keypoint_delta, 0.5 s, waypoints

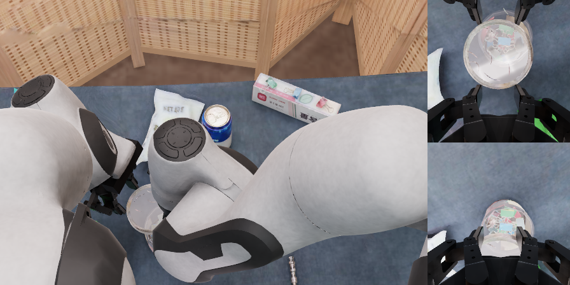R -68 904 320, -7 100 3, -38 0 -93, 46. L -172 909 362, 26 96 -10, -38 0 -93, 46. Camera 1017, 0 88 47, 100 0 0

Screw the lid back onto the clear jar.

R516500488496501496504500502 L520502481508499499504499500
